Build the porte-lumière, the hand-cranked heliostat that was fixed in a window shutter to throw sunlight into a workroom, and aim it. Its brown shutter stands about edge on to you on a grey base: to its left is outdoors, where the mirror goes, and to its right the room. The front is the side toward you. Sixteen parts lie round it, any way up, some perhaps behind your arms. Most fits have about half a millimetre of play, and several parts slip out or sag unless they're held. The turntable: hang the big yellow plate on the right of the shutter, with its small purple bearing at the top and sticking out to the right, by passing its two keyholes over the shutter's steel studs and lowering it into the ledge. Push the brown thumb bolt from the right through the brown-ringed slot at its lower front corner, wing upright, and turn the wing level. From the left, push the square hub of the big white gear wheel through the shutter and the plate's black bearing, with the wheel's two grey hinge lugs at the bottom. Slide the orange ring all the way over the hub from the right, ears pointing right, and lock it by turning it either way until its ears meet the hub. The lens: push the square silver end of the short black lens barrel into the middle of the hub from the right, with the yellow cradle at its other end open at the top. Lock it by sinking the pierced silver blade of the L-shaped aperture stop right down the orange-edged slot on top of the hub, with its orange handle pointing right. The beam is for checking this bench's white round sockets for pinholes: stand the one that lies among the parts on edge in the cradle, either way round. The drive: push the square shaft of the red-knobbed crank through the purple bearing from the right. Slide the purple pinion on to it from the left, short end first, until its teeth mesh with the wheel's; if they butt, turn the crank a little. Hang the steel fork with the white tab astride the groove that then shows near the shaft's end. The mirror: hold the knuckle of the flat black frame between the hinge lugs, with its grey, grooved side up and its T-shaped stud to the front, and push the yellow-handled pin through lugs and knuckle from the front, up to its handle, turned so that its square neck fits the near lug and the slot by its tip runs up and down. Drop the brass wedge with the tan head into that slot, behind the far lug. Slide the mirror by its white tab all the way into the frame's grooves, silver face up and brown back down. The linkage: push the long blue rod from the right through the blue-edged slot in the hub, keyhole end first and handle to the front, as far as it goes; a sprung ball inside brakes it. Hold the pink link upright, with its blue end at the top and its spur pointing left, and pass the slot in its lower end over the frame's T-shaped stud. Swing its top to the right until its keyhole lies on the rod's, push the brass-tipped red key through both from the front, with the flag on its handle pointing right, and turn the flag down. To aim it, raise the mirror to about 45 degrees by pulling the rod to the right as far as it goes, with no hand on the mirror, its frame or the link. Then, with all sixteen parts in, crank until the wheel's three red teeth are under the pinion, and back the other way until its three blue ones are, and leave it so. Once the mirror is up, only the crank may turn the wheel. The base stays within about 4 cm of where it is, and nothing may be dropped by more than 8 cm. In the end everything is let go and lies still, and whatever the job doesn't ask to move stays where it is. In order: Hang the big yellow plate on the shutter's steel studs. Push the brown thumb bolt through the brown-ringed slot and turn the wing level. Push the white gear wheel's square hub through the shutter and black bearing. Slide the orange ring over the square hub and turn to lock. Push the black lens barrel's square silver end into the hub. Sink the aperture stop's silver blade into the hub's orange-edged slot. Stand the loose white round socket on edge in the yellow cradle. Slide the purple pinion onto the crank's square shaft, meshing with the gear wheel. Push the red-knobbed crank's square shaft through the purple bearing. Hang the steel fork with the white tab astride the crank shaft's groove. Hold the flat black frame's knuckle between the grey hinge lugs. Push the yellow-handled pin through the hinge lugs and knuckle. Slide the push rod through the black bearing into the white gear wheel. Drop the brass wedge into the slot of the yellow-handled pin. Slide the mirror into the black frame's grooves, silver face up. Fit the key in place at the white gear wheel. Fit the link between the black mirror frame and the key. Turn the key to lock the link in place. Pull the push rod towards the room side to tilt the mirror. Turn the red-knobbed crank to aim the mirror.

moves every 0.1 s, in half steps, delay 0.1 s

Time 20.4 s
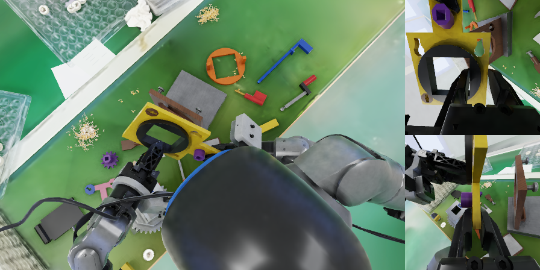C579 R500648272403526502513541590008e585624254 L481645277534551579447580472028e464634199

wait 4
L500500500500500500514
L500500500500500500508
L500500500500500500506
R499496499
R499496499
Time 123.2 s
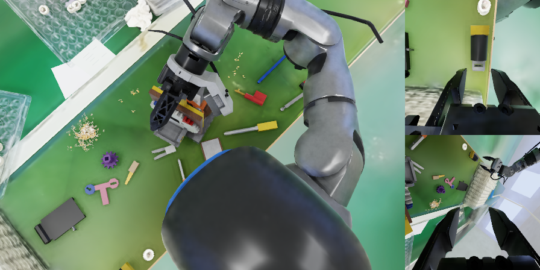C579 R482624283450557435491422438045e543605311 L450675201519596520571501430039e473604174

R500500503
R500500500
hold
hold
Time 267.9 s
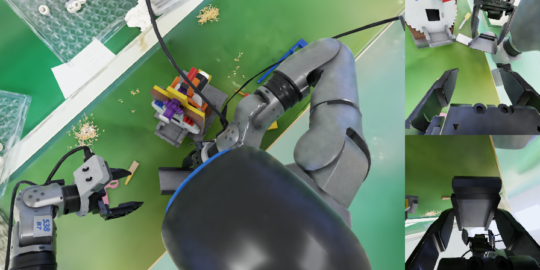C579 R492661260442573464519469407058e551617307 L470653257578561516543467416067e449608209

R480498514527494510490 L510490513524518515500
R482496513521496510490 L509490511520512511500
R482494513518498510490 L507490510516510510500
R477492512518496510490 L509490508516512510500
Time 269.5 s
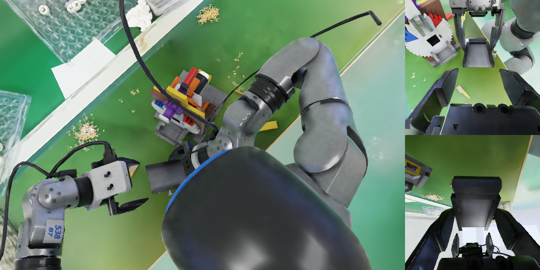C579 R486661264437575479528496404058e543617308 L474650260569570518527498404067e449606208

hold
hold
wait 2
L506508503499500499500
L513516504500500497500
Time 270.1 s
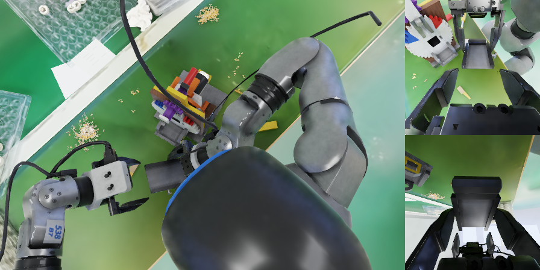C579 R486660264437575479528496404058e543617308 L474650260569570518527498404067e449607208

L517520505500500494500
L516522504
L511514503
L507514501
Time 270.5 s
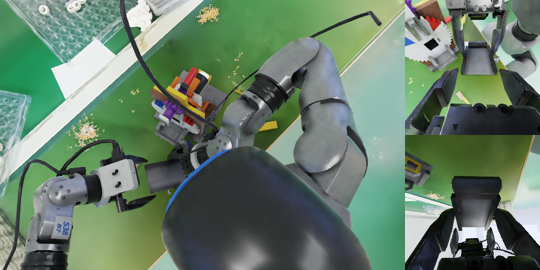C579 R486660264437575479528496404058e543617308 L477653261571568518526498403067e449609209

L508514500
L511514500
L511512500
L511512500
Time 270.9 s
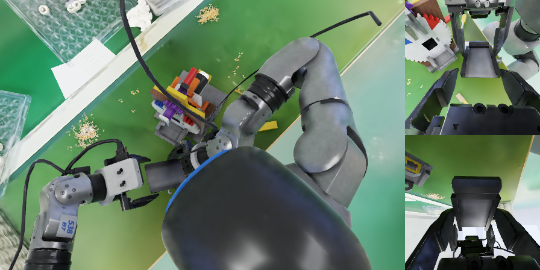C579 R486660264437575479528496404058e543617308 L478655262571568519527498404067e449610209

L510512498
L507510499
L506506497
L503504497
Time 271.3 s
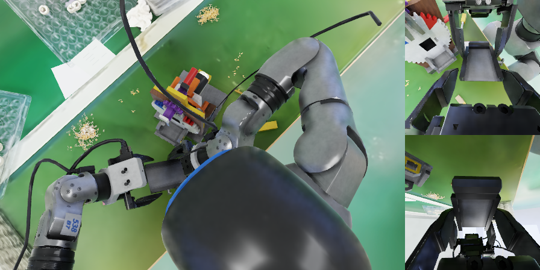C579 R486660264437575479528496404058e543617308 L479656262571568519527498404067e449611210

L501504496499500499460
L501504496499500499460
L500502497499500499460
L500502497500500500460
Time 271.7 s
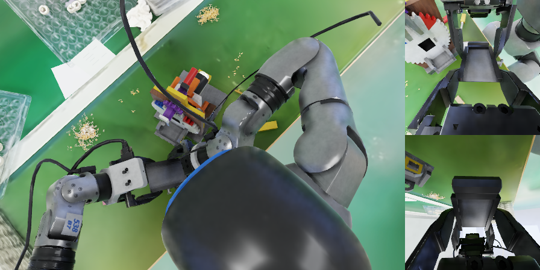C579 R486660264437575479528497404058e543617308 L480656262571568518527498404058e450611210

L500502497499500501460
hold
hold
hold
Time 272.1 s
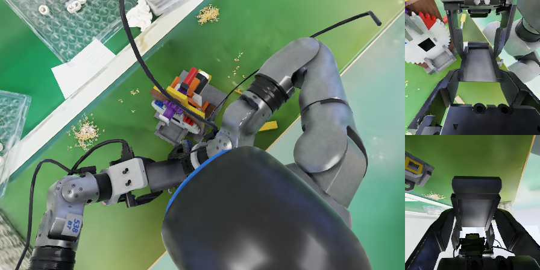C579 R486660264437575479528497404058e543617308 L480656262571568519527498404058e450611210

hold
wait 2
R500500500500500500514
R500500500501500501510
R500500500501500501507
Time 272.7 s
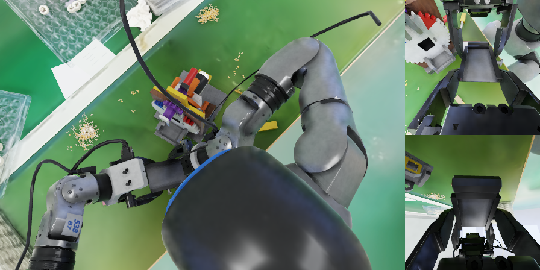C579 R486660264437574479527496404063e543617308 L480657262570569518527498404058e449611210

R503504500 L501496504
R503504500 L501496504
R503504500 L501496504
R509496503 L500496503
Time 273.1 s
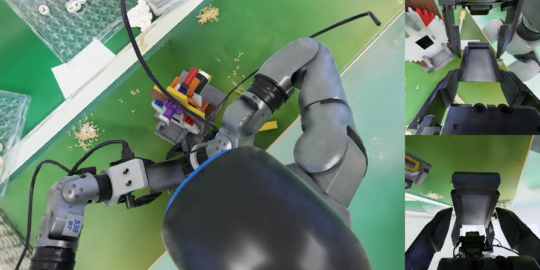C579 R486660264436574479528496404067e543617308 L480657262570569518527497404058e450611210

R513490504 L500498503
R523478505
R527468507
R520474503
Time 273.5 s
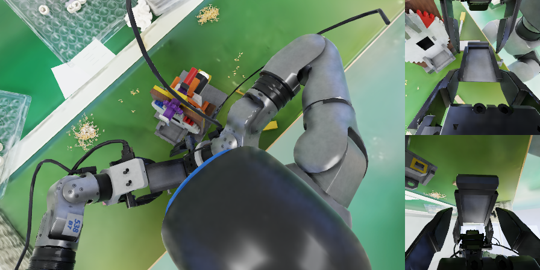C579 R488658265436575480528498404067e545616308 L480657262570569518527498404058e449611210

R507486496
R500496497
hold
hold
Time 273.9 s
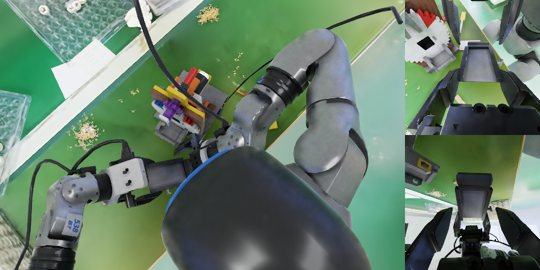C579 R490656265436574479528497404067e547613309 L480657262570569518527498404058e450611210

R501490496486510494465 L499504504506486491490
R506480489472518489465 L497510511511472483490
R507476487463524486479 L492512517515464479490
R508476486462526485500 L487510521517462480490
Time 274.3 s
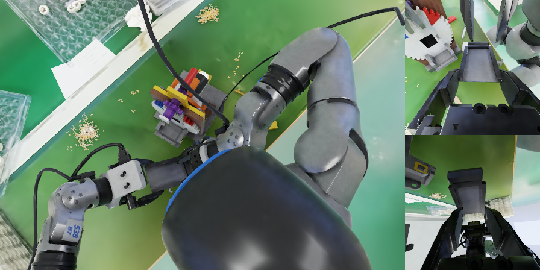C579 R491654264438575476522487403034e548612309 L480658263573563527536499407058e450612207

R510482490463526483500 L486510523518462481490
R511484491463526481500 L485510521518460481490
R513490496464526479500 L485508521518460481490
R514490494464526476500 L483508520518460481490
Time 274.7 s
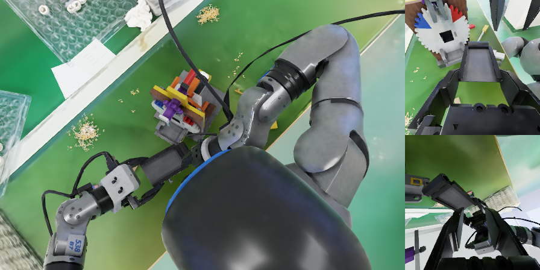C579 R492651264441575471504467406032e551611309 L478661266570551550557502418058e452616204

R514496497466528475500 L483508520518462481490
R514498500467528473500e518502496 L485510519517462483490
R516502504470528473500 L483510517517462483490
R516504507470528473500 L485510513515462481490
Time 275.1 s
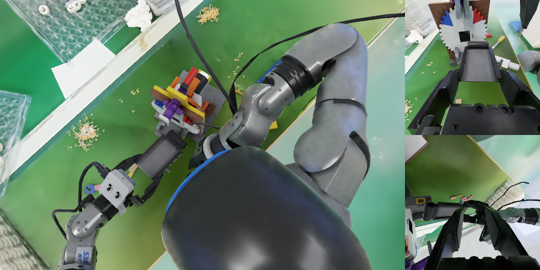C579 R495650263448577464483450415032e553610309 L475663270561537570575502434058e455620201

R517506508471528472500 L487516510511472486490
R518508507470528471500 L492522506507482493490
R520508505470528471500 L496518501503492497490
R520510505470528471500 L501510496
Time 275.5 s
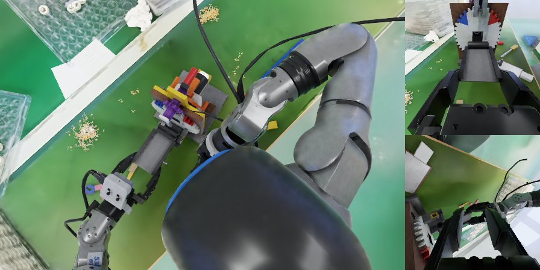C579 R498651264455579460462442428032e557608309 L473665272551527582585500447058e457625200

R520510505470528471500 L503506494
R521510507470526471500 L506504494
R523512505469526469500 L506504494
R523512505469526469500e518502493 L507504493
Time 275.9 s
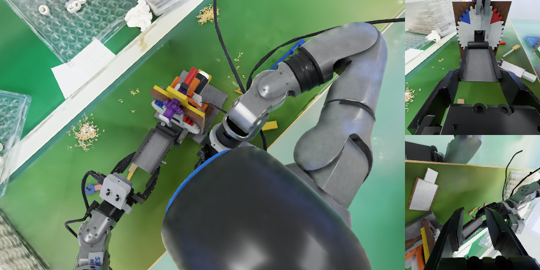C579 R502653266461580454441440446032e559607308 L473666272550527582585500448058e458626200

R525514503467526471500 L506504494
R524512507469526472500 L506502497
R521510510470526473500 L506502497
R521508507469526472500 L504502499
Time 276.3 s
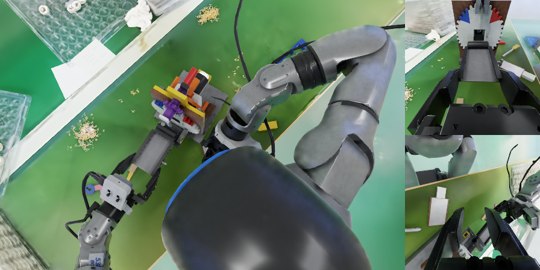C579 R506655266467577445424444466032e562607307 L473666272550527582585500448058e458626200

R526510505466526472500
R528514505464528471500
R527514507466528472500
R526514508464528473500
